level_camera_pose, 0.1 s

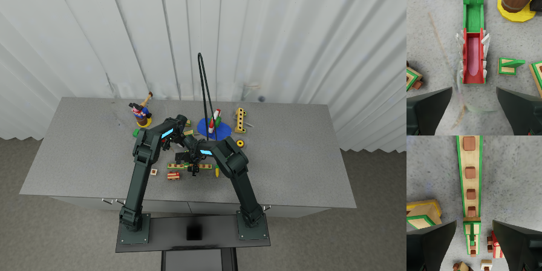R -69 1084 387, -24 97 -1, -4 -2 -100, 54. L -231 1087 541, -47 87 16, 32 0 95, 66. Camera 1137, -1 89 46, 100 1 0
R483771347476597499496498400054 L442772385453587516532500595066

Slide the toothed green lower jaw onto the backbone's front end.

R482772347476597499496498400054 L442773385453587516532500595068
